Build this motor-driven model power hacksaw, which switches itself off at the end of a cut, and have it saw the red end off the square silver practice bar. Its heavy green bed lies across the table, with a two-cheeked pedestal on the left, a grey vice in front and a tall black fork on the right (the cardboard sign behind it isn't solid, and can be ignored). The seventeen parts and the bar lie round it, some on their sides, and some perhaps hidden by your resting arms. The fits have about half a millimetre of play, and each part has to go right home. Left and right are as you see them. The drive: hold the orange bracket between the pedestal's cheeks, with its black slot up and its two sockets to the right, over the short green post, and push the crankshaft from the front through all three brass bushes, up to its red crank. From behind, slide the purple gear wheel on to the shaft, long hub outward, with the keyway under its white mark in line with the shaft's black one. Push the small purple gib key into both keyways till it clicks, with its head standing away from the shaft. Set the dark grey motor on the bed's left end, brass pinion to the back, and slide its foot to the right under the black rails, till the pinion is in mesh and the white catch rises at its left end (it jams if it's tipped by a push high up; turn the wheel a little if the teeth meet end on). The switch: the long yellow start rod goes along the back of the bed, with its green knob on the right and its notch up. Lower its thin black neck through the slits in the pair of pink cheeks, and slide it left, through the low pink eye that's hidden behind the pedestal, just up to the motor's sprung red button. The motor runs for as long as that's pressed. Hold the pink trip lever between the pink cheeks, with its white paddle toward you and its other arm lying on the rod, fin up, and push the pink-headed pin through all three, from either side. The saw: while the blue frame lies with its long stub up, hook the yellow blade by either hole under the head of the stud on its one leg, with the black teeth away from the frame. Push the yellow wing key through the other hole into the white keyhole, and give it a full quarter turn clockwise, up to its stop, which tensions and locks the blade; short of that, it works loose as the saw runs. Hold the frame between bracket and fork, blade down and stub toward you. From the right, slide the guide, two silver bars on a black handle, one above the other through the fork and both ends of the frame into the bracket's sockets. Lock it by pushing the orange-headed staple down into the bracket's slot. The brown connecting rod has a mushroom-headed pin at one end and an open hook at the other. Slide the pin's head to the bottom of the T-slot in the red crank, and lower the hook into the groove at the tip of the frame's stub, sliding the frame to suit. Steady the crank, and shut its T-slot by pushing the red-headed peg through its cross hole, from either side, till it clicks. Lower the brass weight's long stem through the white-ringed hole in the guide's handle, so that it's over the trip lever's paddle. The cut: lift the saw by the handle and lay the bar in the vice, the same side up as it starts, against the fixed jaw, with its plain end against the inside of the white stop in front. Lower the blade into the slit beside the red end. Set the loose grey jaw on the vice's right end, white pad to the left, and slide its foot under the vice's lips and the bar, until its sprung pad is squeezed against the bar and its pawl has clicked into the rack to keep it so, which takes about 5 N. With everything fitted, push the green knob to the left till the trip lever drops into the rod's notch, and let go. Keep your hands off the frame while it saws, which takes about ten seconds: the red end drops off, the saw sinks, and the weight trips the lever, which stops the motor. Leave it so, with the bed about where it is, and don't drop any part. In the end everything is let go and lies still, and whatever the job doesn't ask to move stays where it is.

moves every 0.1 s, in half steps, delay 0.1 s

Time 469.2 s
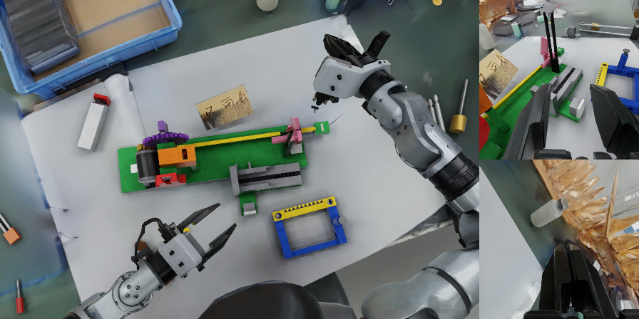C580 R529665330450536579533424555000e577642254 L491677259575522562562510422035e428641206

L483504495494488500500
L483506493494488500500
L481506493491488502500
L477510491491486502500
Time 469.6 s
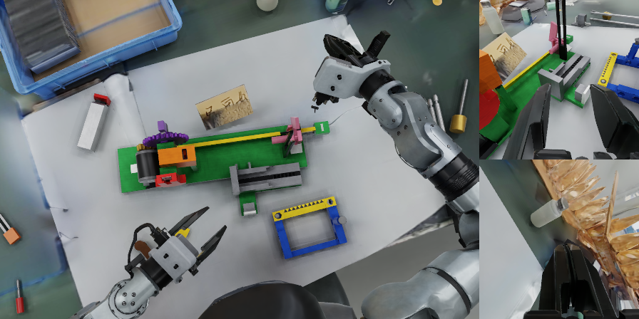C580 R529665330450536579533424555000e577642254 L486680258569528567568508427035e428639203

L480510490491486502500
L484506491492488500500
L484506491491488502500
L482508491489488501500
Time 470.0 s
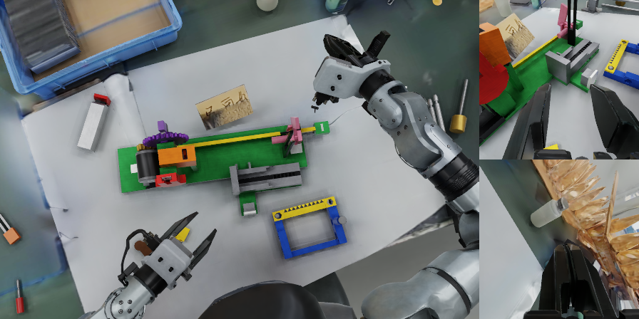C580 R529665330450536579533424555000e577642254 L482683257562535570573507432035e428637201

L481512488487486501500
L479512488489486501500
L484508489492488500500
L484508489491488502500
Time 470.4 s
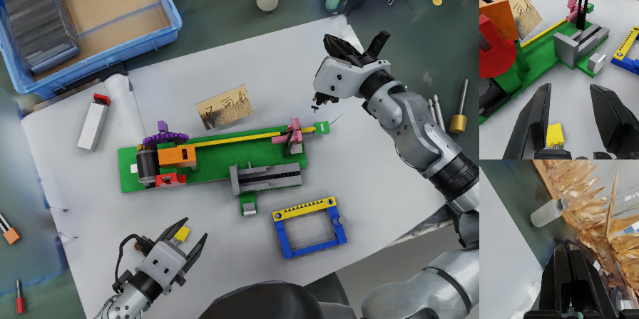C580 R529665330450536579533424555000e577642254 L478686255555543572578505437035e429635199

L484510489489488501500
L481512486487486502500
L481512486487486501500
L487510488489488501500
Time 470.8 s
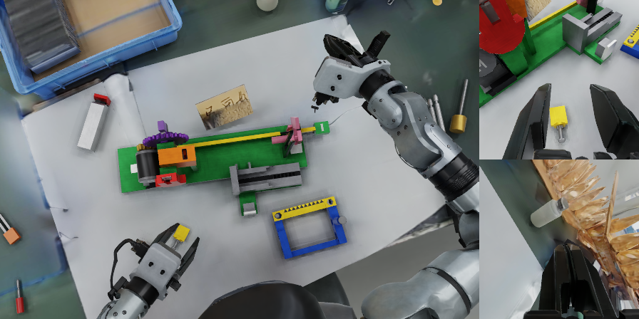C580 R529665330450536579533424555000e577642254 L474689253548550572582504442035e429633198

L489508488490490499500
L489508488490490499500
L489508488492490500500
L491508489492490500500
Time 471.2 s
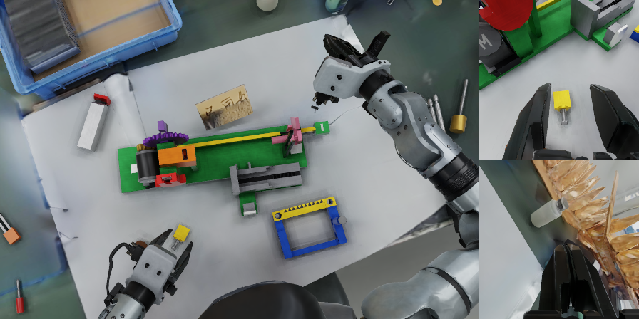C580 R529665330450536579533424555000e577642254 L471692250543556571585503447035e429632197

L491506489494490500500
L493506490494492500500
L494504492494492498500
L497502495495494496500
